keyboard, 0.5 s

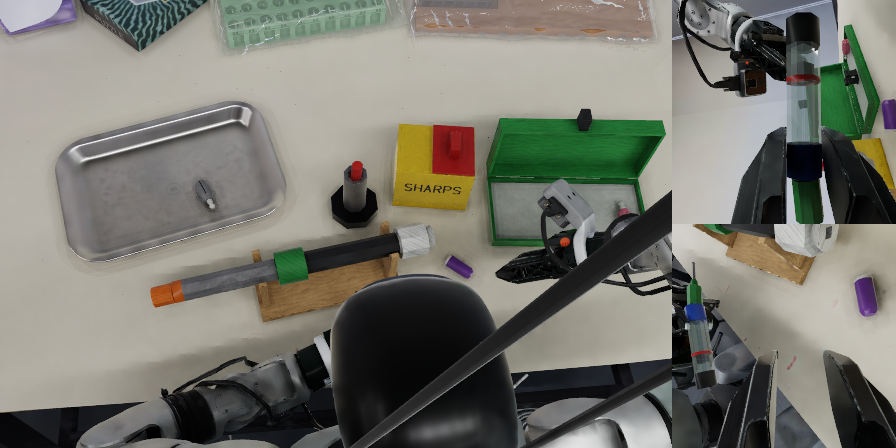R 207 797 379, -78 61 11, 56 61 57, 25. L 81 808 312, 91 -9 39, 0 97 22, 18. Camera 908, 0 87 48, 100 0 0

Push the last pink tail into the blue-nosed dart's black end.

R> d55 f12 w15 i7 e9 l8 z5 L> x18
